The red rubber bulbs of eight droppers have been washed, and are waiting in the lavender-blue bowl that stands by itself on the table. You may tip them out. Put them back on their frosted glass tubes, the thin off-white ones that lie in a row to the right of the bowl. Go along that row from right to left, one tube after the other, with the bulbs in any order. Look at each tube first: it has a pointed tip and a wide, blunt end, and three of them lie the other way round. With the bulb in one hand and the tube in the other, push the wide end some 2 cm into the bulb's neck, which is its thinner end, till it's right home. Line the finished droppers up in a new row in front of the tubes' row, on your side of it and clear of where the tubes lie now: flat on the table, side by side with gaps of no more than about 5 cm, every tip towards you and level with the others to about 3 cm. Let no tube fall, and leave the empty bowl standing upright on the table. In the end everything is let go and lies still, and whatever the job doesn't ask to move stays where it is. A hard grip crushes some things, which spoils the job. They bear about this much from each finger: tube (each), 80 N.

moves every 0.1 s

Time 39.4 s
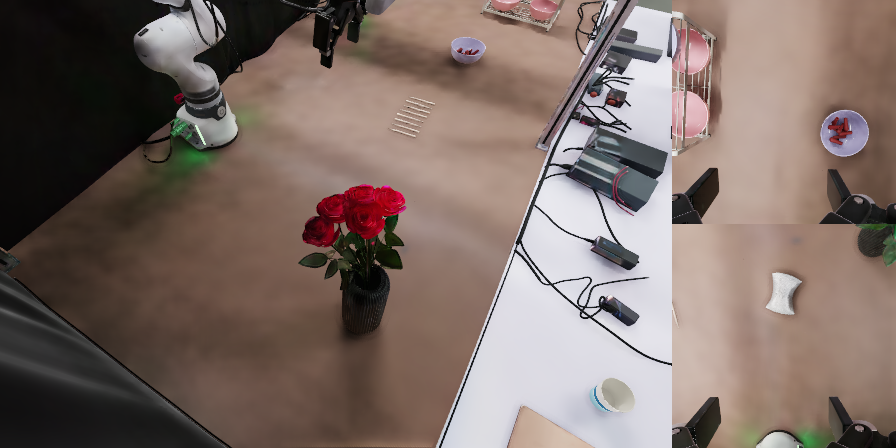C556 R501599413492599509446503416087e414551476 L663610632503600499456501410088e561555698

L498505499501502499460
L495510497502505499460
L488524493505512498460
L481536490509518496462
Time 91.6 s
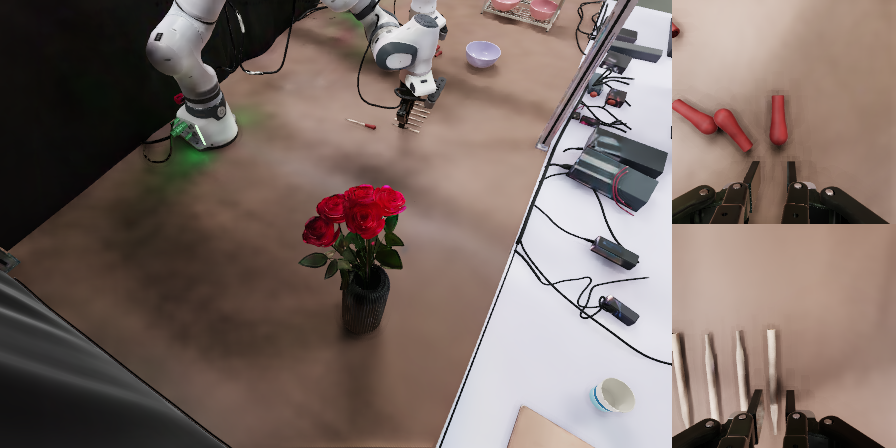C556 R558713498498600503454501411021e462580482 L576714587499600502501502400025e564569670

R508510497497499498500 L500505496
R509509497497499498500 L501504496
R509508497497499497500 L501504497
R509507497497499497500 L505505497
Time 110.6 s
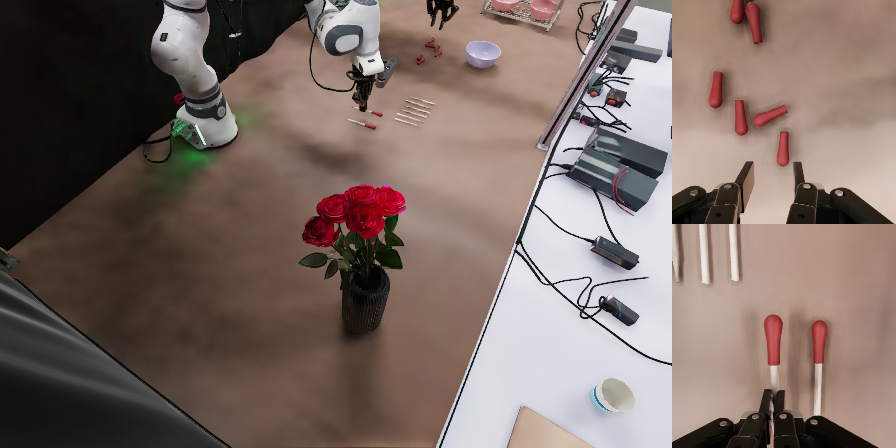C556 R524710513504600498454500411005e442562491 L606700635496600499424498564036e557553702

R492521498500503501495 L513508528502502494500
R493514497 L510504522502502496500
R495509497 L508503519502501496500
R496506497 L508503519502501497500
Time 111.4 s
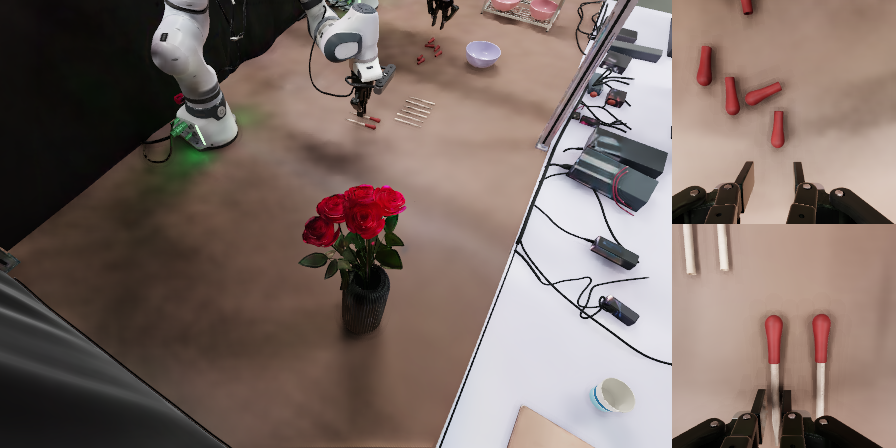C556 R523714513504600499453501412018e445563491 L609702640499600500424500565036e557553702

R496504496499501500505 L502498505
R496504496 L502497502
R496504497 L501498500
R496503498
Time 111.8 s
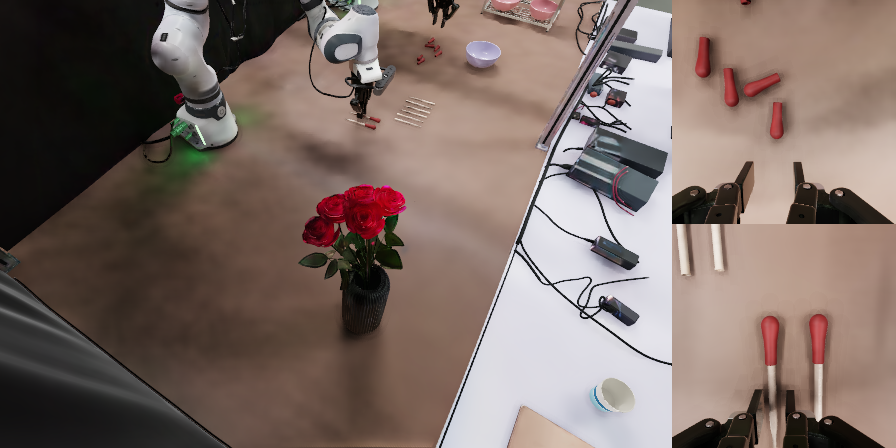C556 R523715512503600499452500412021e445564491 L610701642501600501425501566036e555552702

R497502499 L498500498
R497500499 L497501497
R498499499 L497501497
R498499499 L497501497
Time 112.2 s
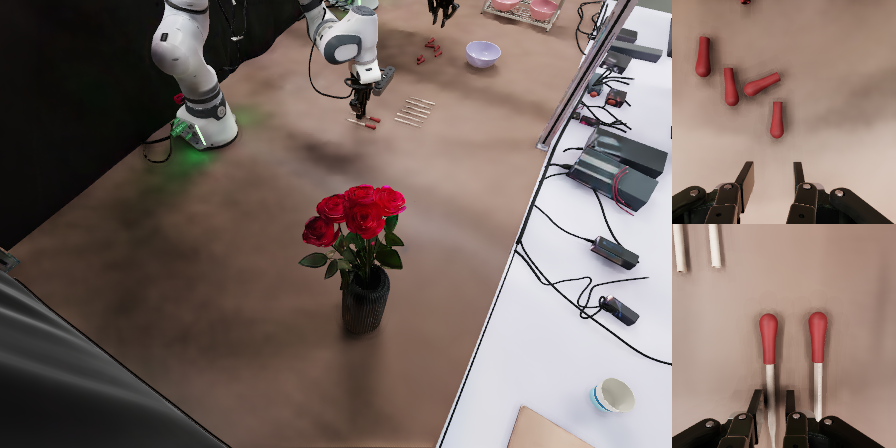C556 R523716512503600498452500412021e446564491 L610701642502600501425501566036e555552702

R499498499 L497501497
R499498499 L498501498
R499491499 L498501498
R499485499 L499501498
R501473499499499500500 L499501499
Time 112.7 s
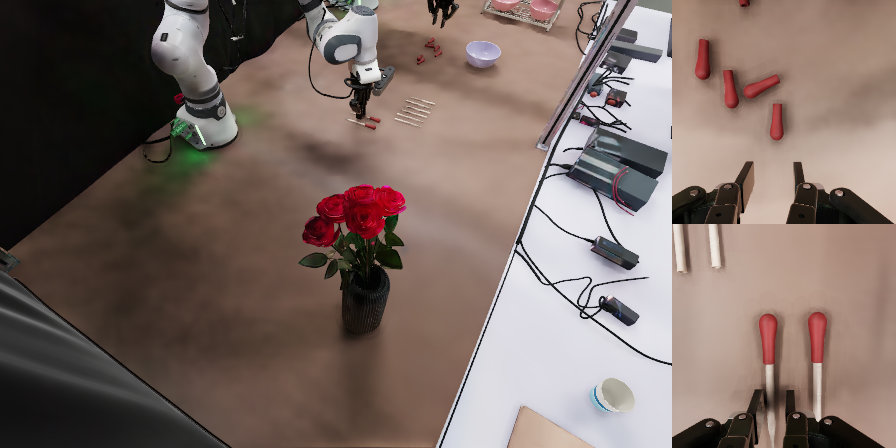C556 R523715512504600498452500412021e445563491 L609701641502600501425501566036e555552702

R501462498499497500500
R508459496499485501500
R515460495499474502500
R530471491500456503500
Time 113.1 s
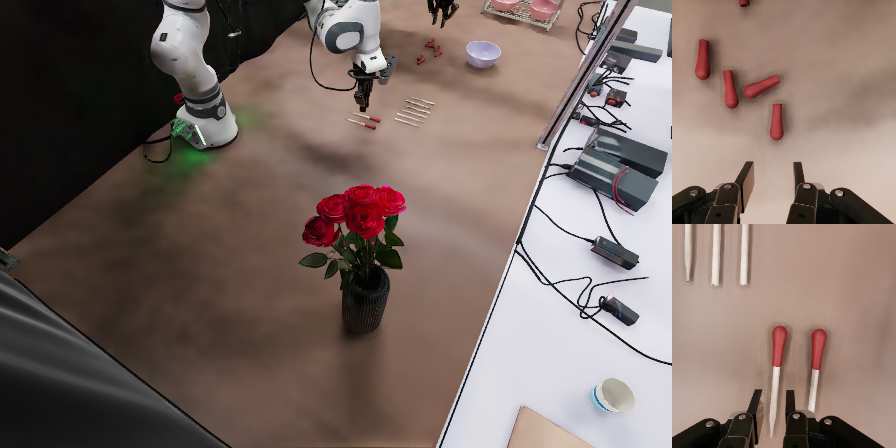C556 R526706511506600496467498405021e441561490 L609701641502600501425501566036e555552702

R544482488500444505500
R554492487500435506500
R561500488501430506500
R565506490501428506500
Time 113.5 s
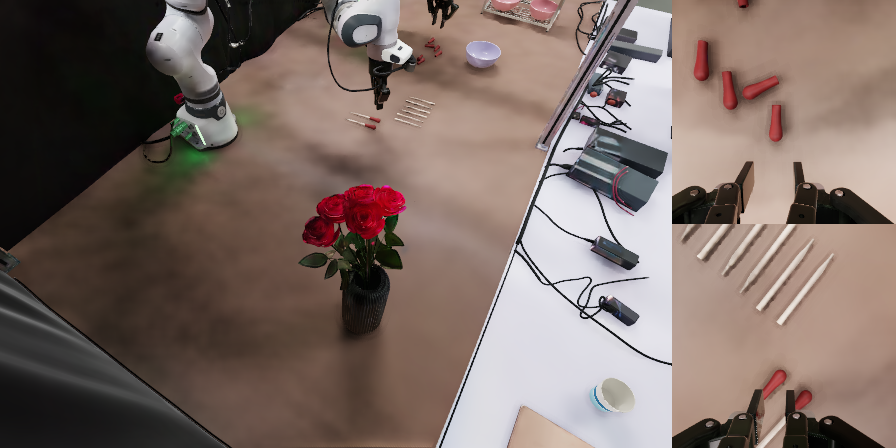C556 R539700506505600496532495405021e444563486 L609702641501600501425500566036e555552702

R567509491501426506500
R568509492501426506500
R569507492502426505500
R566505493503431505500
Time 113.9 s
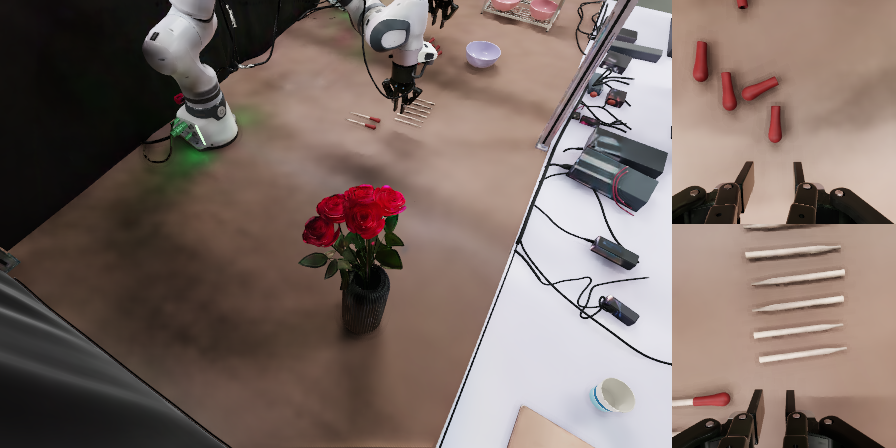C556 R556702502503600496589496454021e455573479 L609702641501600501425500566036e555552702

R562503492503436505500
R549502495503451504500
R538502497504464504500
R524501500504478503500
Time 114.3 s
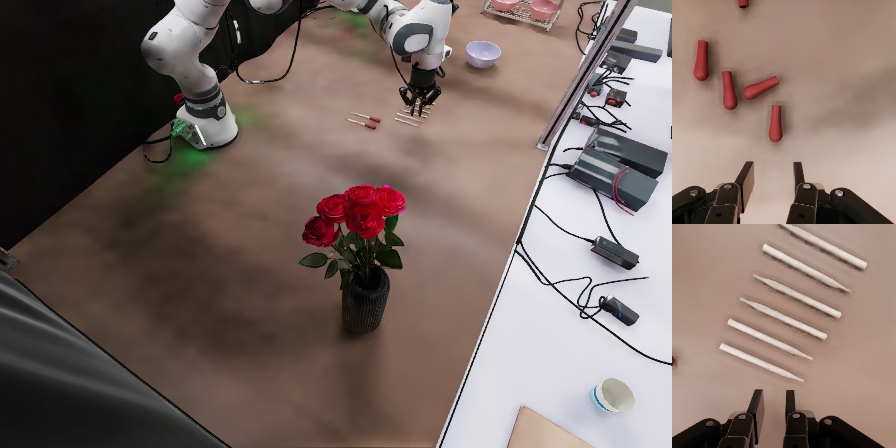C556 R569703499502600497600498501021e463583475 L609702641501600501425500566036e555552702

R514499502504488503500
R508498502503493502500
R505496502503495502500
R504496501503496502500
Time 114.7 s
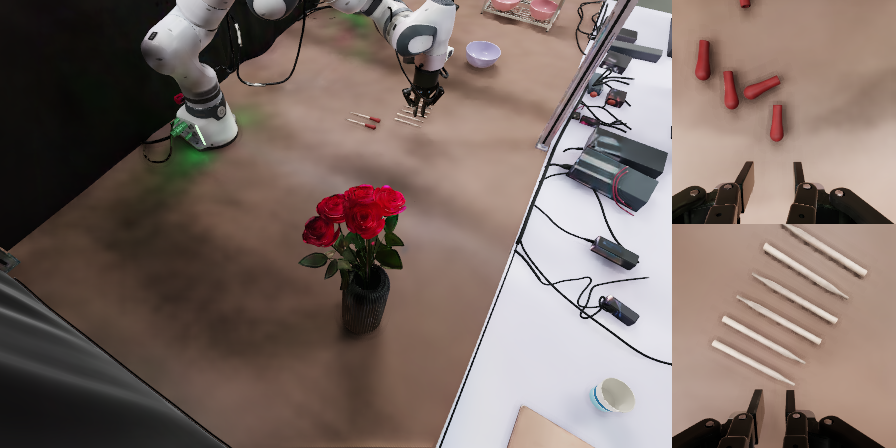C556 R571704500502600497600499507021e465586475 L609702641501600501425500566036e555552702

R504496501503497502500
R504497500503498502500
R504500500502499501500
R502502501
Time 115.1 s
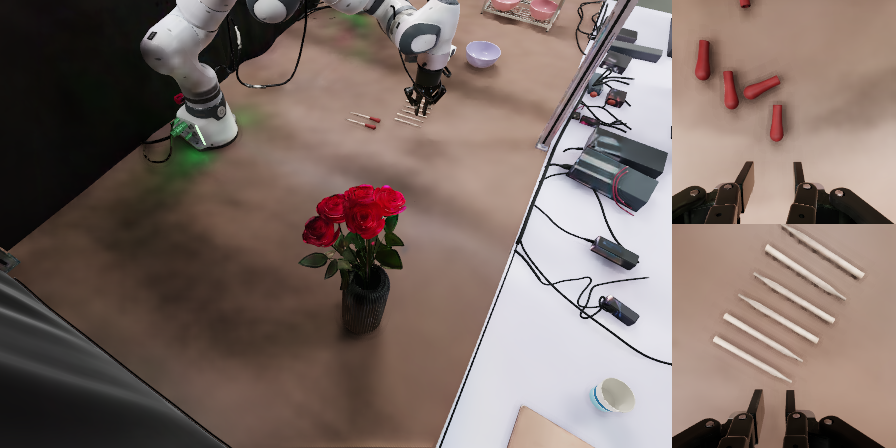C556 R572702499500600499600500509021e465587473 L609702641501600501425500566036e555552702

R500503503
R499501503
R499499503
R499498501
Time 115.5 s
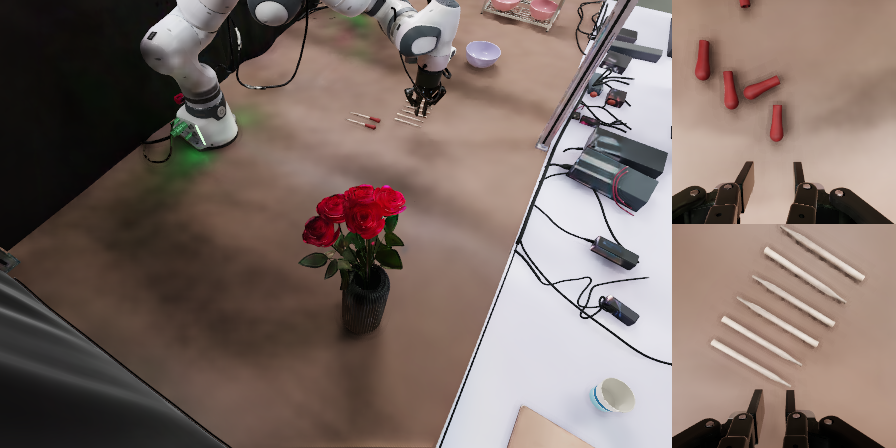C556 R572703500500600500600500510021e466587473 L609702641501600501425500566036e555552702

R499498500
R499498499
R499498499
R499498499
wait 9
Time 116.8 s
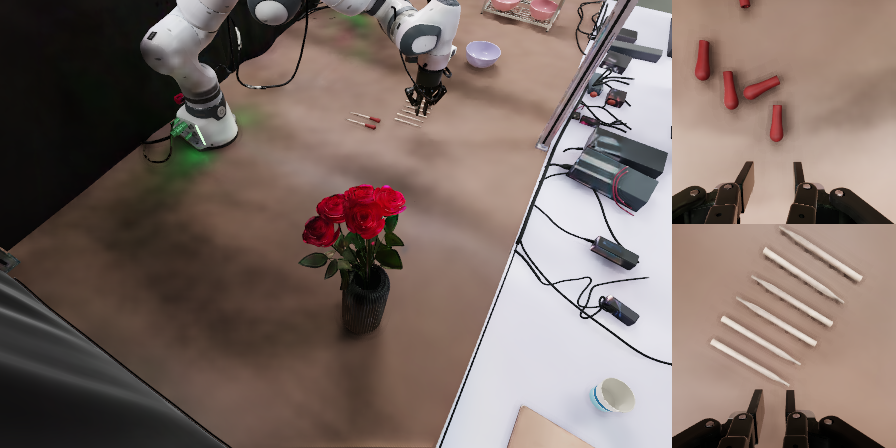C556 R572703500500600500600500510021e465587473 L609702641501600501425500566036e555552702

R498500500
R498501500
R498501501
R497501501501496501500 L498502497
R496501502501492501500 L496503495
R494500504501479500500 L493508491500502500500
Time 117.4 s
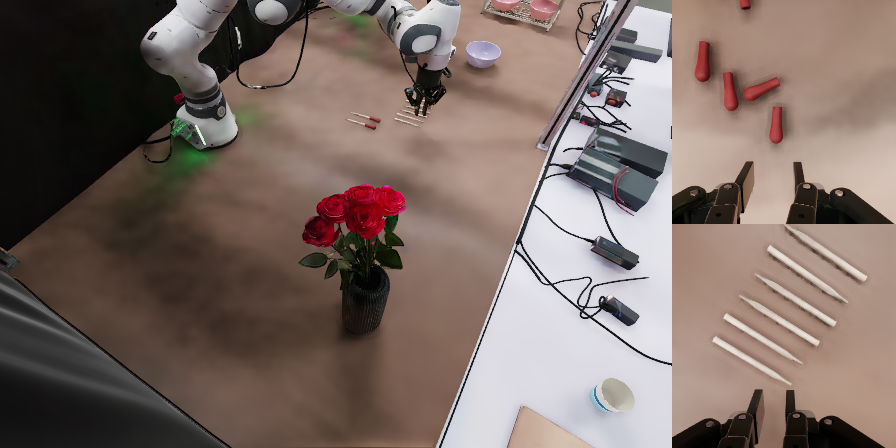C556 R572703500500600499599500514021e465587473 L609702641500600501424500566036e556552702

R491500505501468500500 L490512488500503500500
R488500507501459500500 L490518487499503500500
R486500506501454500500 L491522487499503500500
R485502504500451499500 L495524490498503500500
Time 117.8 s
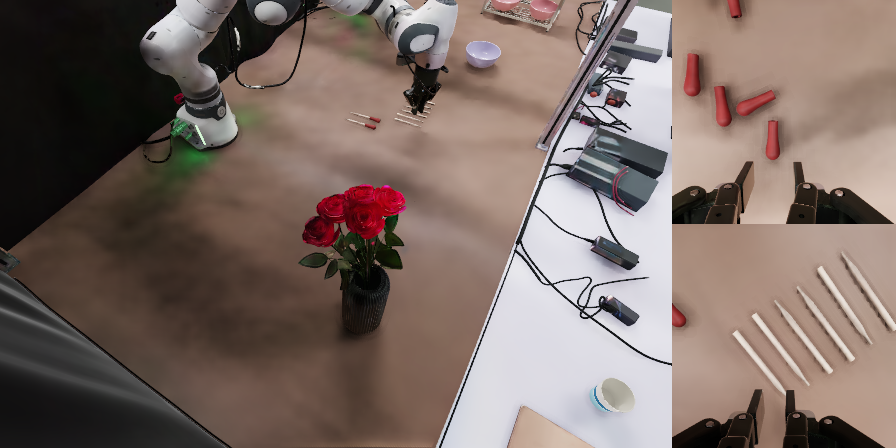C556 R569703502499600500586501551021e465587472 L606706639501600502426499567036e562554702

R485505502500450499500 L497525492
R486509502500455499500 L499521494
R488513502500459499500 L499518495
R493518503501470498500 L500512494
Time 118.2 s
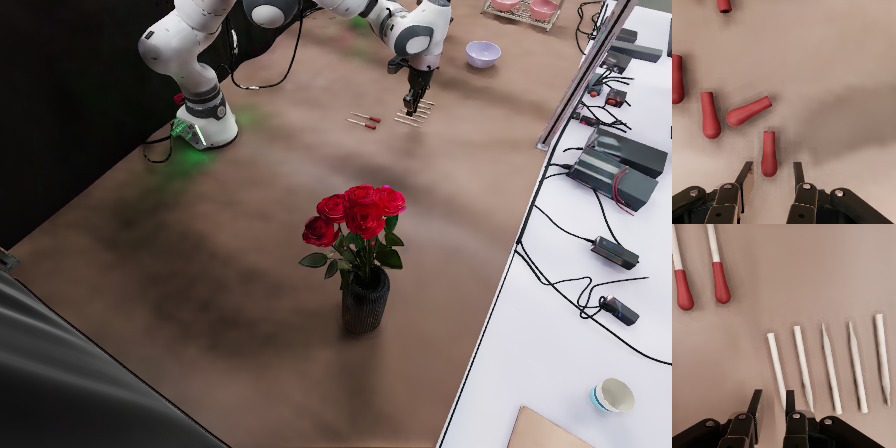C556 R564705503497600499557503582021e464586470 L605713638499600501426498568036e570558702

R497522503501480497500 L500508494
R502524504502488497500 L500505495
R504524504502493497500 L500504495
R507522503503495497500 L500503496
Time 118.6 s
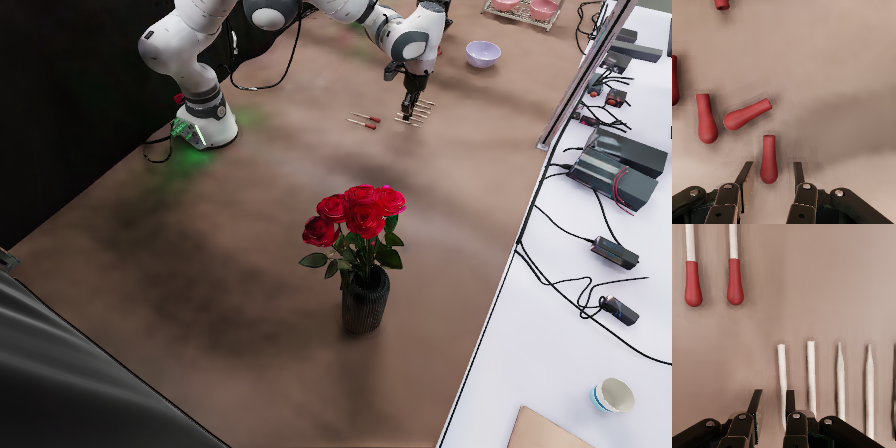C556 R562710503497600498547503588021e464587469 L605715638499600501426498568036e573559701

R508519502503496497500 L500503496
R508516502502496497500 L500502496
R509513502502497497500 L500501496
R509512502502497497500 L500501496
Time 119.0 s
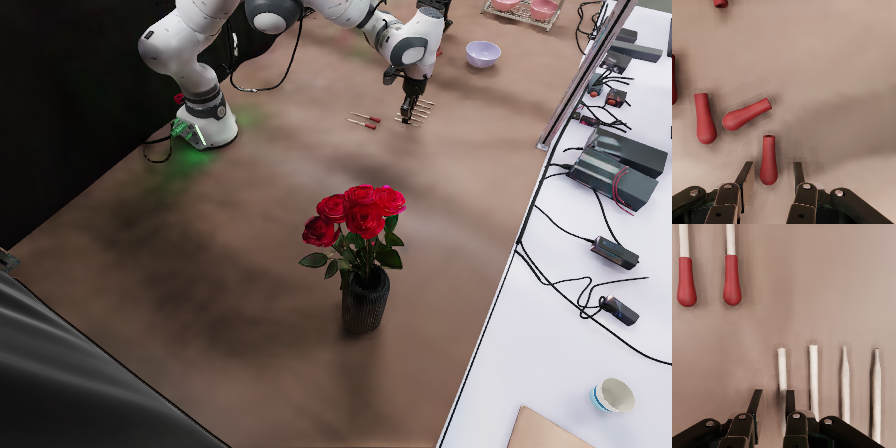C556 R562713503497600498547503588021e465589468 L605715638499600501426499568036e573559701

R509511502502497497500 L500500495
R509511502502497497500 L499500496
R510510503502497497500 L499500498
R510509503502497497500
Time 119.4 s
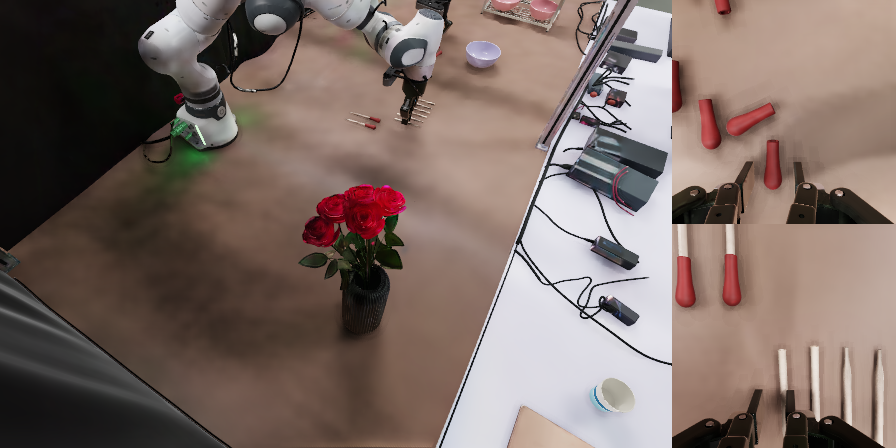C556 R561714503497600499547503588021e465589468 L605715637500600500427500569036e573560701

R510509503502497497500
R510508503502497497500
R510508503502497497500
R509507503502498497500
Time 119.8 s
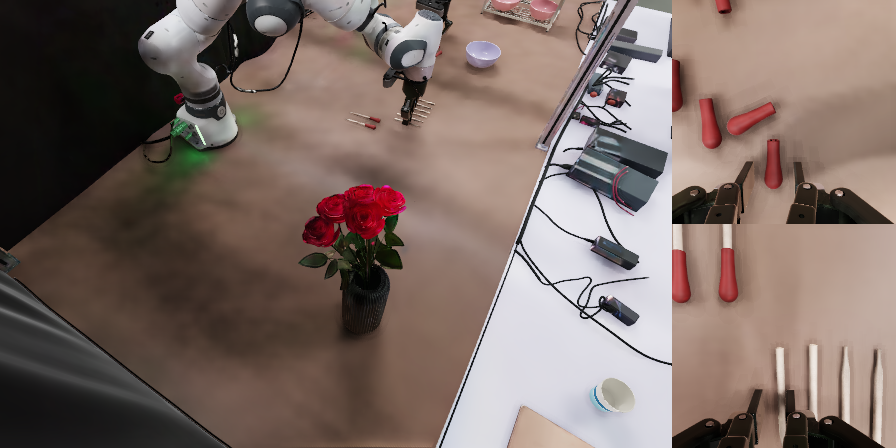C556 R562715503498600499546502589021e466590468 L606715637501600500427500569036e573560701

R507505502
R505502501
R503499501
R502497501
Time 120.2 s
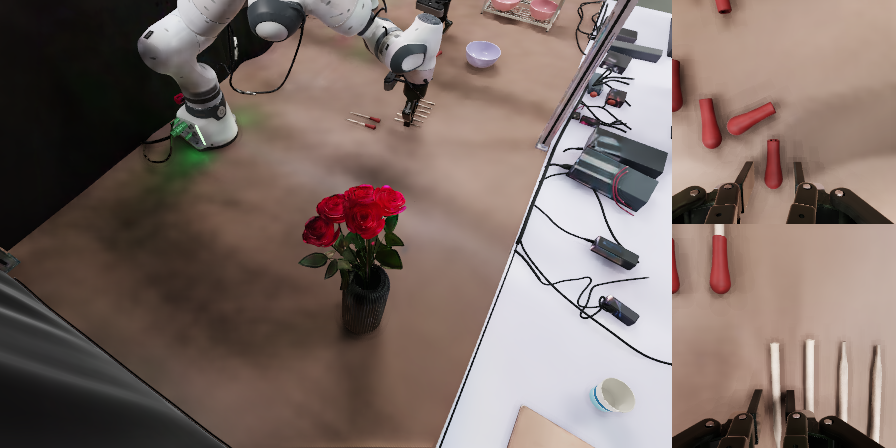C556 R564716503500600500545500589021e466592467 L606715637501600500427500569036e573560701

R500498501
hold
R498500500
R498500499
R498500499
R498500499
R498500499
R498500499
R498500499
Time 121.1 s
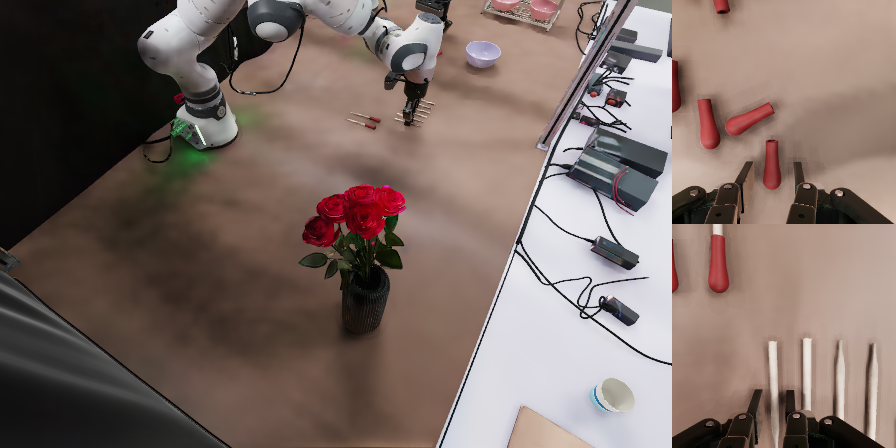C556 R564716504500600501545499589021e466592466 L605715637500600500427500569036e573560701

hold
hold
hold
R499500500499500500479 L500500500500500500464
R499500500499500500479 L500500500500500500464
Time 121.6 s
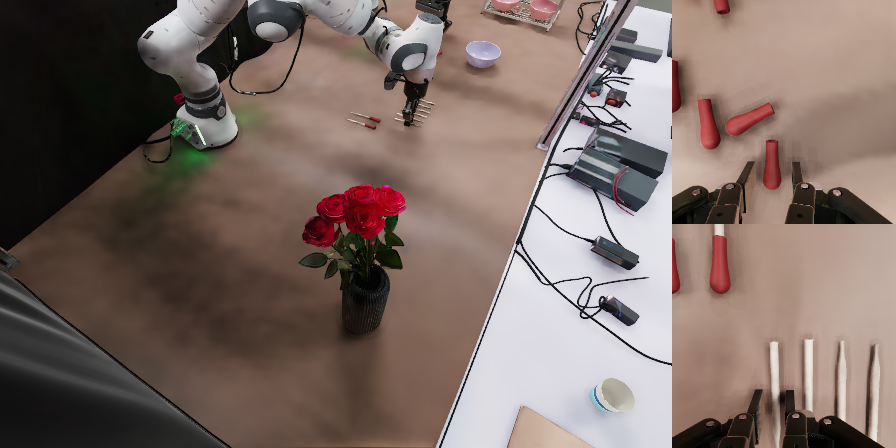C556 R564716503500600500545500589013e466592466 L605715637500600500427500569026e573560701

R499500500500500500480 L500500500500500500467
R499500501500500500495 L500500500500500500482
R499500501500500500495 L500500500500500500487
R499500501500500500495 L500500500500500500488
L500500500500500500488
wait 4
R500495499 L500495500
R500490499 L500490500
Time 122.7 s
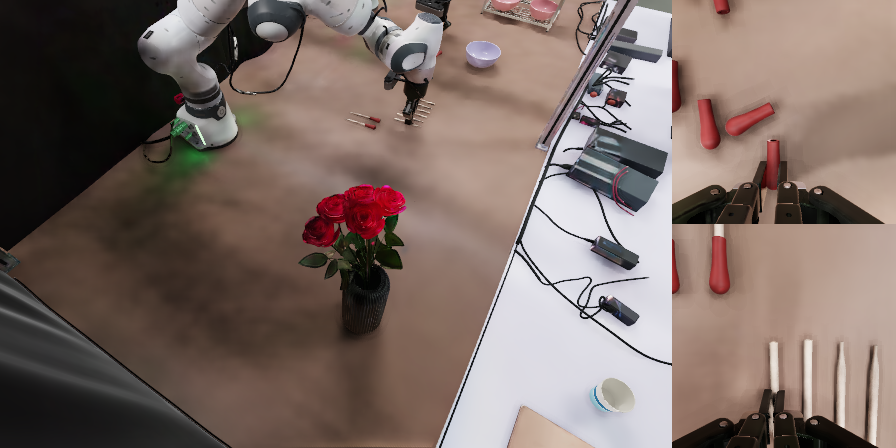C556 R564716504500600500545500589005e466591467 L605715637500600500427500569012e573559701

R499476500 L500477499
R499463501500502500495 L499464499
R496450509498510497495 L494453495503499503490
R493442517497519495495 L489447492506498505490
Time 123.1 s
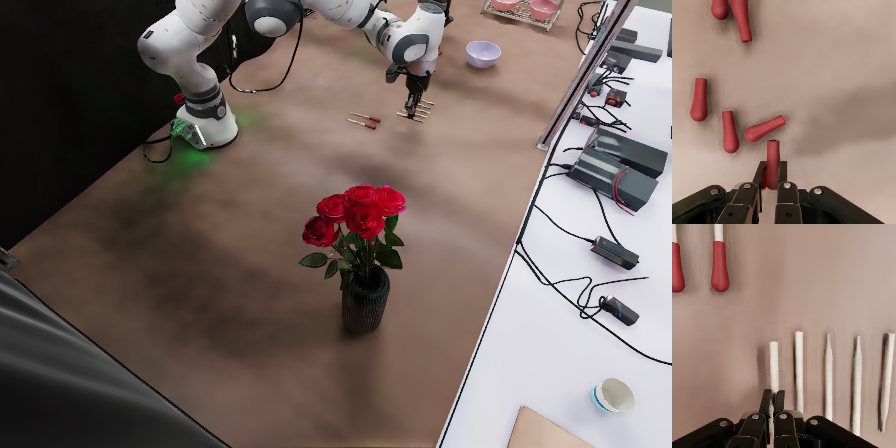C556 R566709505503600499548500588005e464588468 L604707633496600497425499566012e568557703

R485441532496533489495 L479447480509497510490
R479445542496542485495 L472447465510496514490
R479459535496534487495 L478460467507497512490
R479470531497535484495 L473469454505495517490
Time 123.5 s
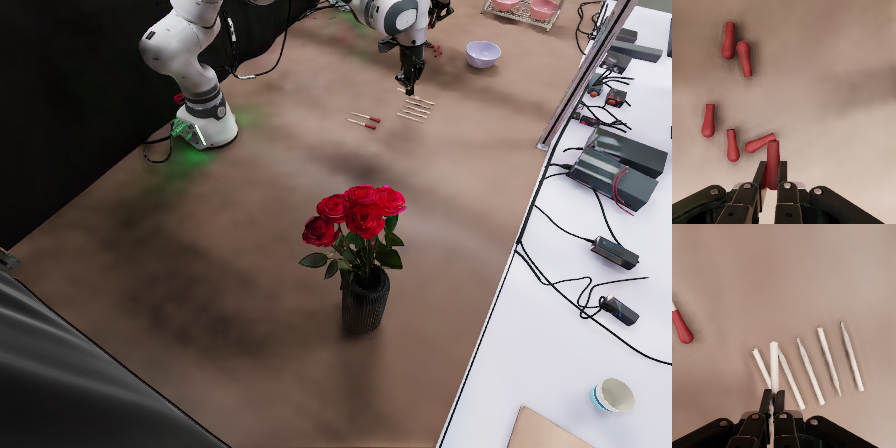C556 R563695518513599493575495566005e458577477 L598694627488599508424486563012e559553701

R486481518498528486495 L478482465503495514490
R489486519499533483495 L467486453504494520490
R491489516499528485495 L473492462502495517490
R492490523501531482495 L468495452504494521490
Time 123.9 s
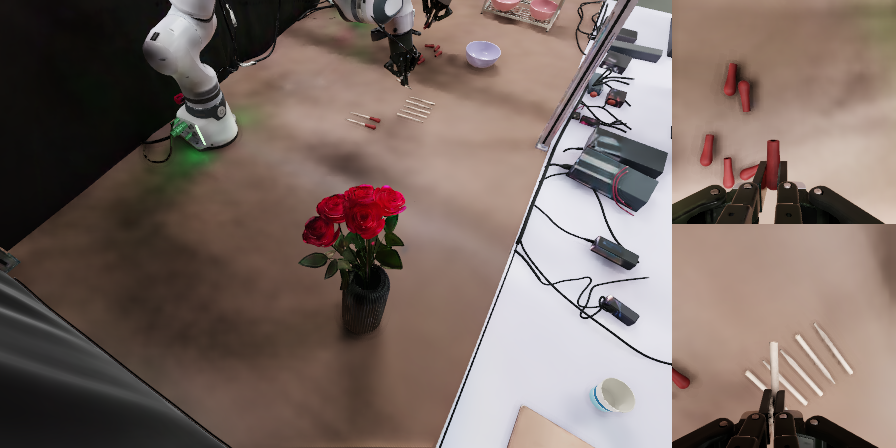C556 R559692526524596486590484541005e454571485 L592690618477597511422474557012e566557699

R493490522502527483495 L477498463503496517490
R492490526503530480495 L471499454506495520490
R492490522503527482495 L478500464505497516490
R492490528506531480495 L470499451506496517490
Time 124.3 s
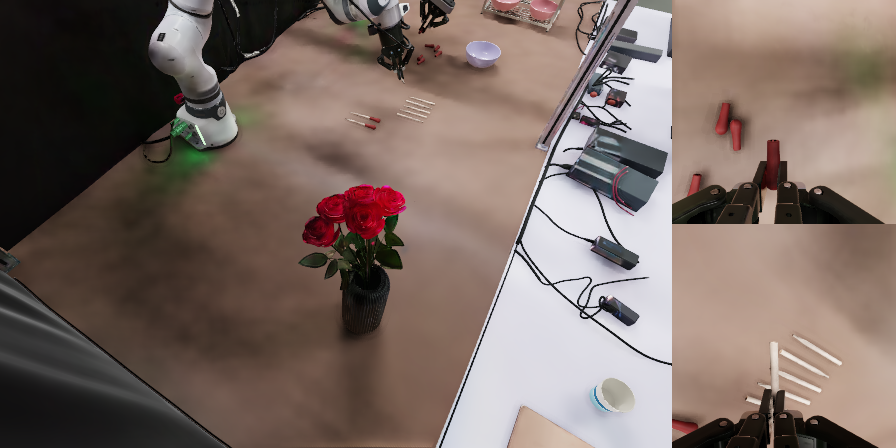C556 R557692535535591479594467513005e452569493 L585690608462592514424461551012e578564695

R493490524506526483495 L477499461505498513490
R493490529508530481495 L469498450506497514490
R495490522507525484495 L477498462505498511490
R495490525509527485495 L471498452504498509490
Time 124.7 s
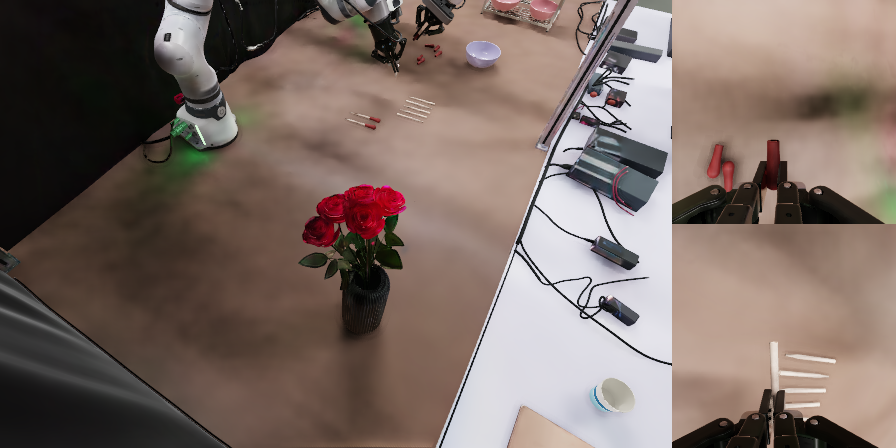C556 R554692545543587475587453484005e450569500 L578690597454587517425452546012e585572688

R496490529511528486495 L466498443504497508490
R501490526510524488495 L464497442504498506490
R506489522507518490495 L465497443503499505490
R510491514504511493495 L473498456502501504490
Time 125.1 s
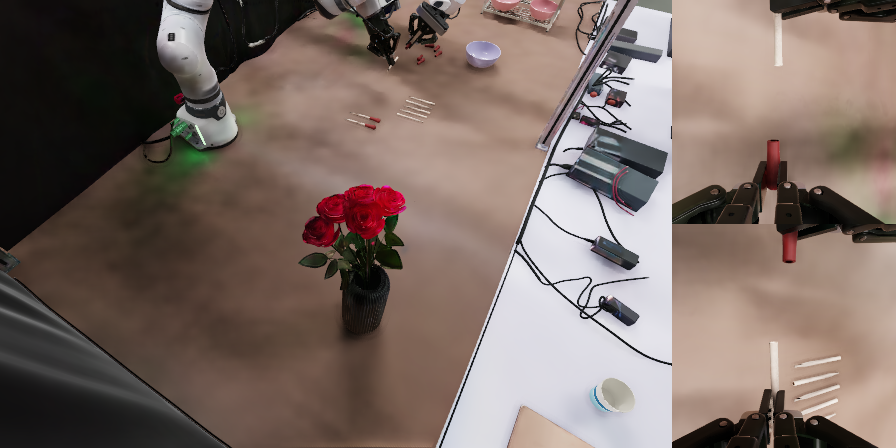C556 R552691554546585474576447462005e449569504 L568690582451585517425449542012e587579678

R513493507502507496495 L482498468502501504490
R512496502501504497495 L491498481502501504490
R511498501501503498495 L496498490501501504490
R510499501501503498495 L498498494501502503490
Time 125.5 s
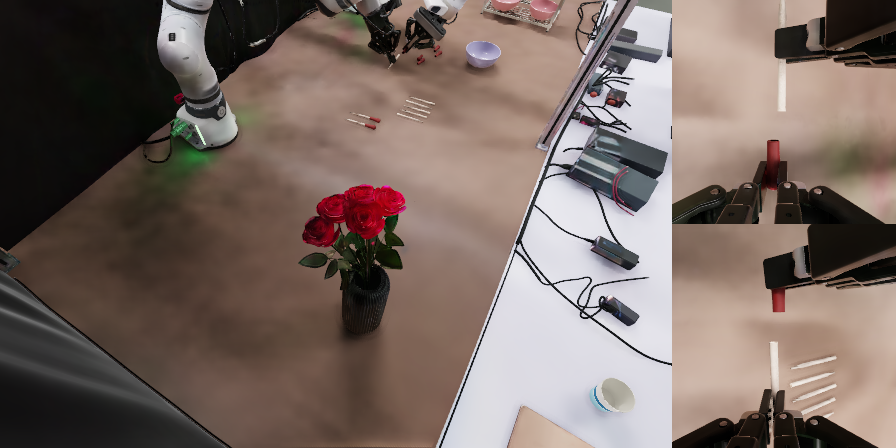C556 R552689554546584473574446459005e449569505 L566690576450585517425448541012e586583674

R509500502501502498495 L497498496501502503490
R509500503 L495497497501502503490
R508500503 L494497496501502503490
R506501503 L495497496500502503490
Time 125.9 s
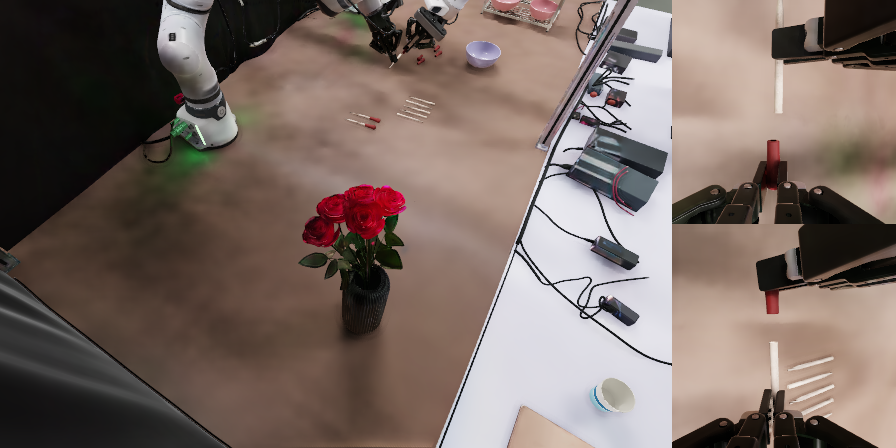C556 R554689554547584473573446458005e450569505 L566690576449584518426447541012e587583673

R504501502 L495498496
R502501501 L497499497
L498499499
hold
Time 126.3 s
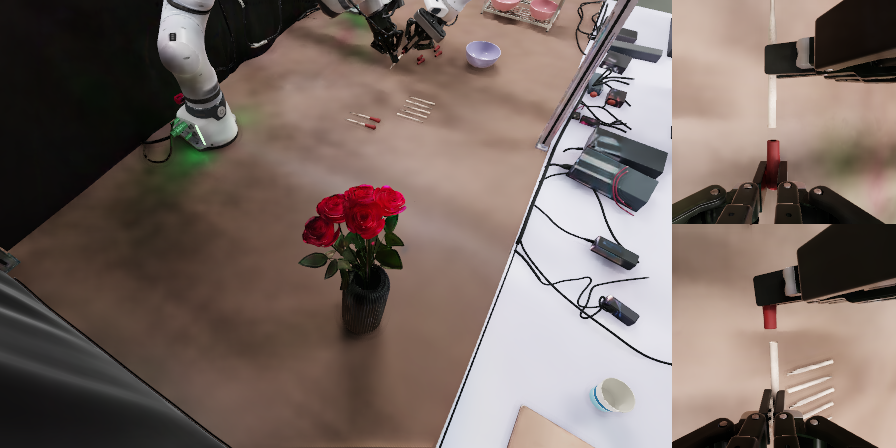C556 R555690555547584473572446457005e450570506 L565690575448584519427446541012e587585672

hold
R499499499 L499498501
L499498501
L499498501
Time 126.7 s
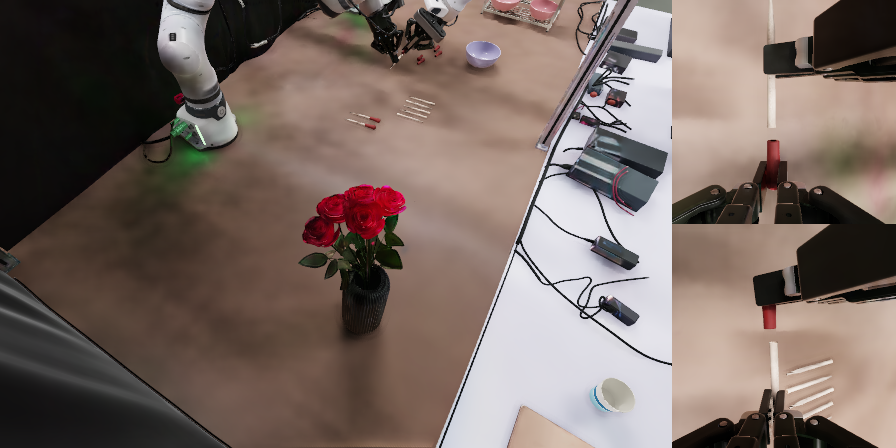C556 R555690555547584473572446457005e450570506 L565690575448584519427446542012e587585672

L499498501
L499498501
L499498501
hold
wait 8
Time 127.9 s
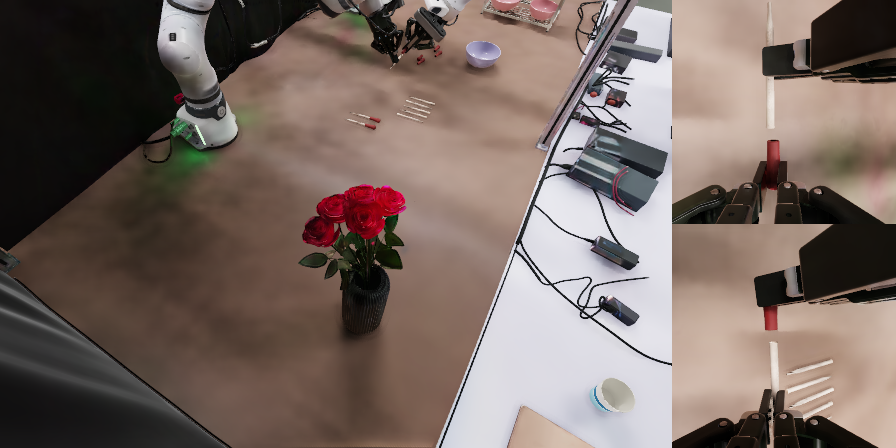C556 R555690555547584473572446457005e450570506 L565690575448583518428445542012e587585672

L499500500
L499501499
L498501496501501499490
L498501494
L498501492
L498501489
L499501490
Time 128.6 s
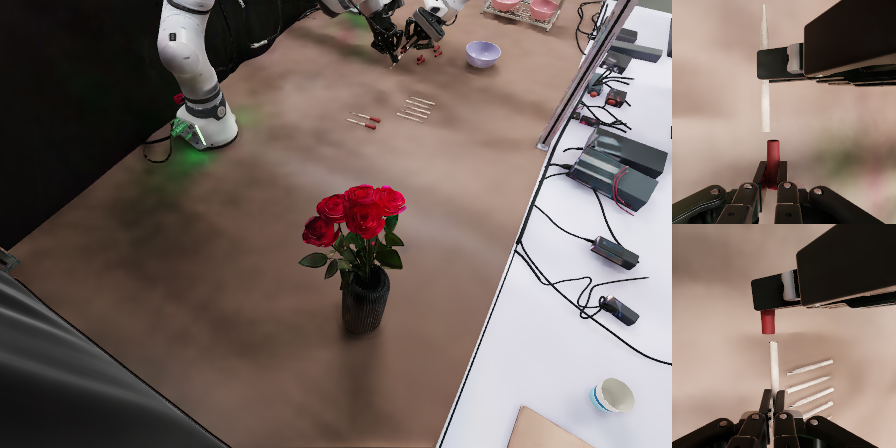C556 R555690555547584473572446457005e450570506 L564689575448583519428445543012e587585672

L501502491
L502503492
L502504493
L502504493
L502504493
L502504493
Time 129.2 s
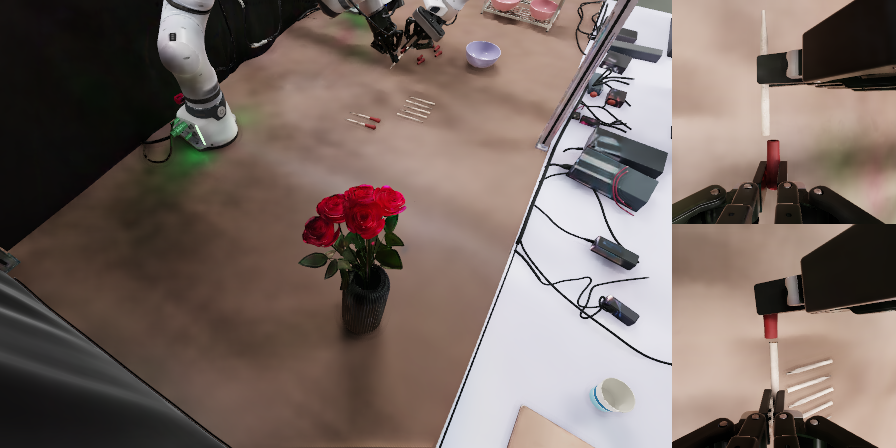C556 R555689555547584473572445458005e450570506 L564689574448583519428446543012e586585671

L501505494
L501505496
L501504498
L502502500
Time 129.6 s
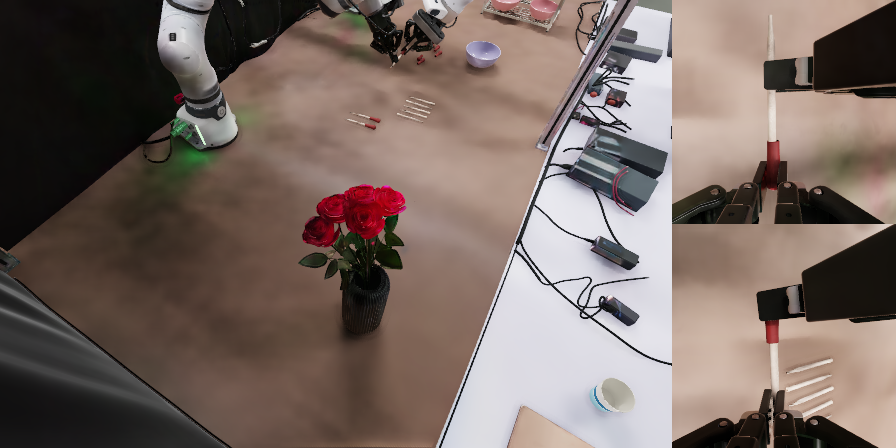C556 R555689555547584473572445458005e450570506 L564690572448583519428445542012e586586669

L502501501
L502500502
L502499502
L502499502
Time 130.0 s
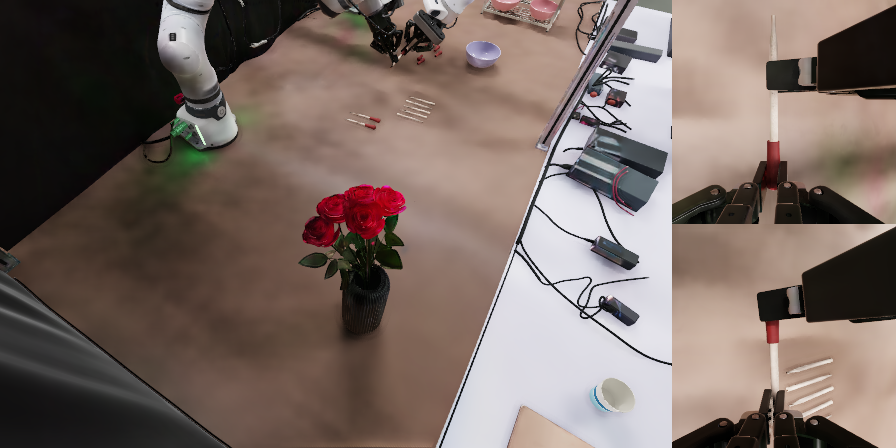C556 R555690555547584473572445458005e450570506 L564690572448583519428445542012e587587669

L502499502
L501499502
hold
hold
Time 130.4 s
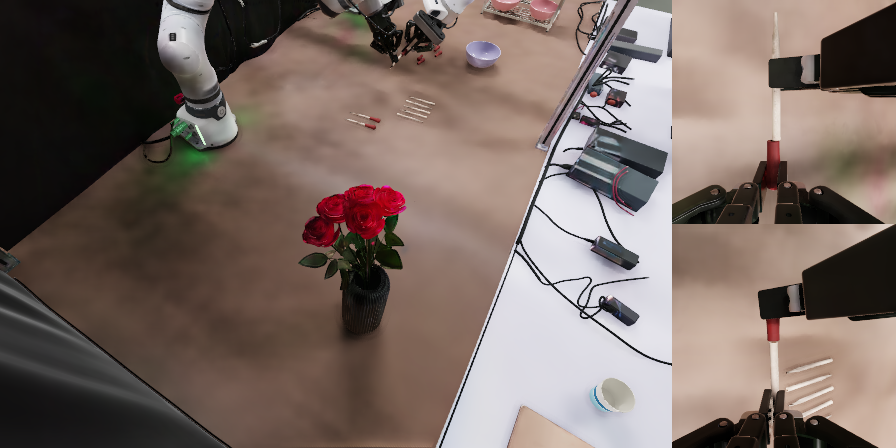C556 R555689555547584473572445458005e450570506 L564690572448583519428445542012e587587669

L499498501
L499498501
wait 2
L501499502
L500499502
hold
L500500502
L499501502
L498500502
L498500502
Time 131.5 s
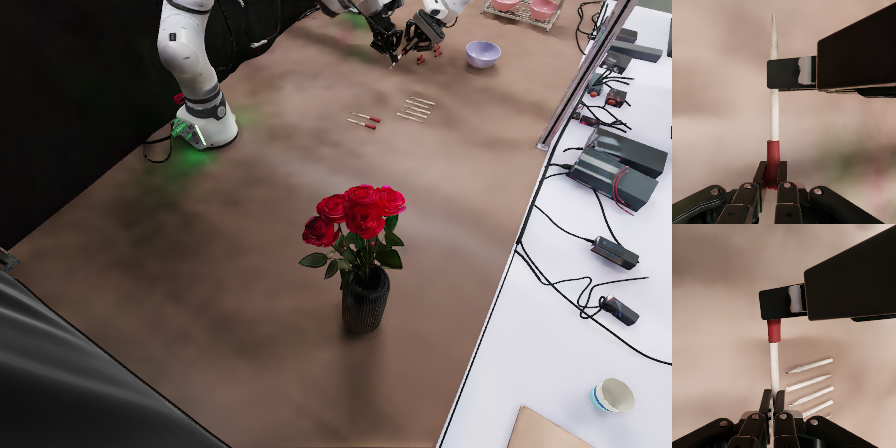C556 R555689555547584473572445458005e450570506 L564690572449584519428446542012e586586670

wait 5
L499500499
L499500498
L498500497
L498500496
L497500495
L497501494
L496501491
L495501489
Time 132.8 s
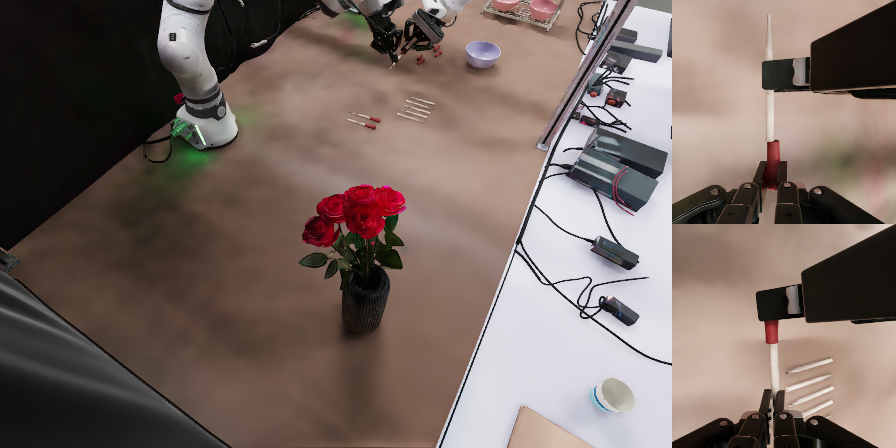C556 R555689555547584473572445458005e450570506 L563689572449584520427446542012e586586670

L494502486
L492502483
L490502479
L488502475
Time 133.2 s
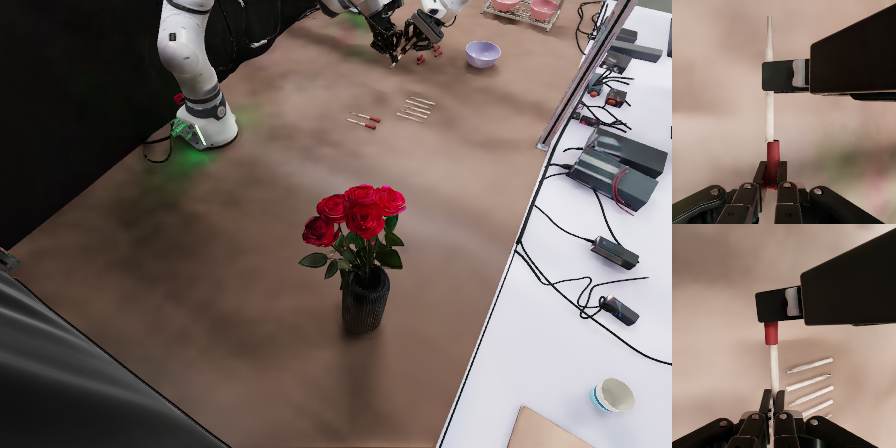C556 R555690554547584473572445457005e450570506 L563689572450584520427446542012e586586669

L486502473
R500499502 L485502471
R500499504 L484502471
R500498505 L483502471499500504490
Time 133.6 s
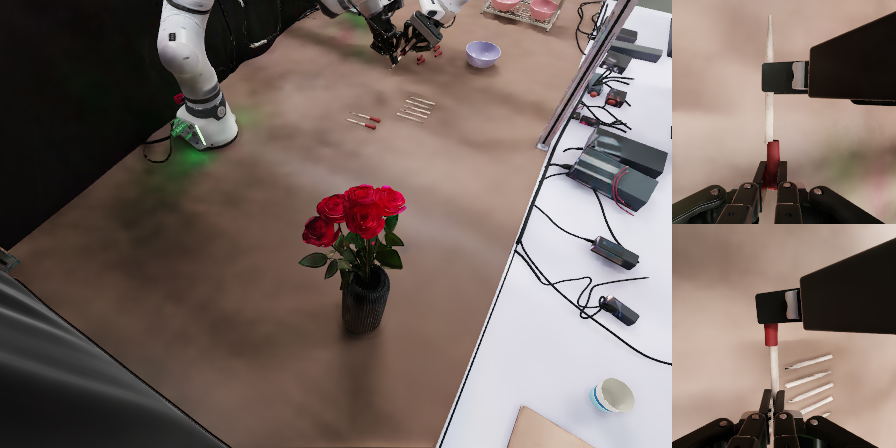C556 R554690553547584472572445457005e450569505 L563689570452585521426447542012e585587667

R501498507 L484502473499500504490
R502498508 L484501474498500504490
R502498509 L485501475498499504490
R502498509 L485501475498499504490
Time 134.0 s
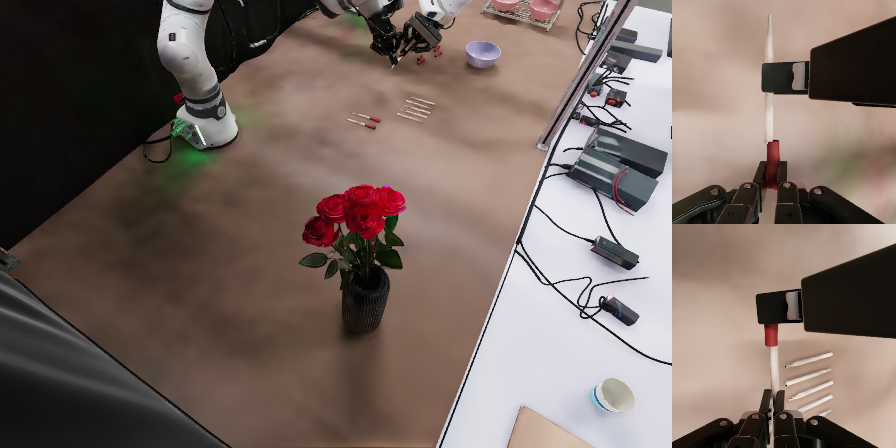C556 R554690552547584471572445457005e450569505 L563690570452585522426447542012e585588667

R502498509 L485501476498499504490
R502498509 L485501476498499504490
R502498509 L485501476498499504490
R502498510 L485501476498499504490
R502498510 L486501479498499504490
R502498510 L488501481498499504490
R502498510 L492501488498499504490
R502498510 L495501494498499504490
R502498510 L499500500498499504490
R502498510 L502500507498499504490
R502498509 L504500508498499504490
R502498506 L504500508497500503490
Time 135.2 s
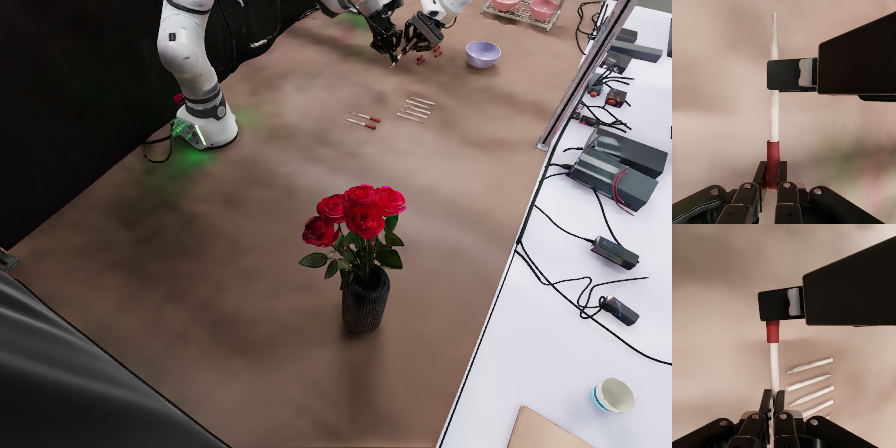C556 R554689555548584474572446457005e450569505 L564690572450584522426446541012e586587668

L501500504497500503490
R501502498 L498500501497501502490
R500504495 L496499499497501502490
R500504494 L496499497497502502490
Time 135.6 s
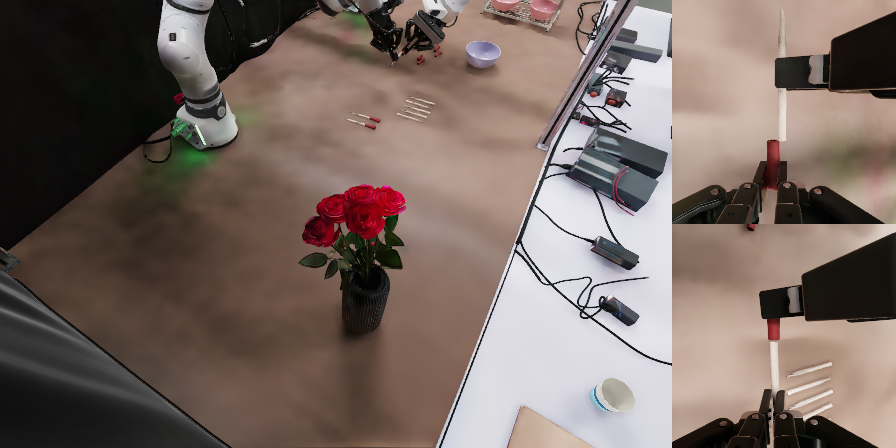C556 R555688556548584474572445458005e450569506 L565690573450584521426446540012e587586670

R500504494 L496499497498502503490
R500504495 L497499497498501503490
R499504497 L497499497498501503490
R499503498 L498499497
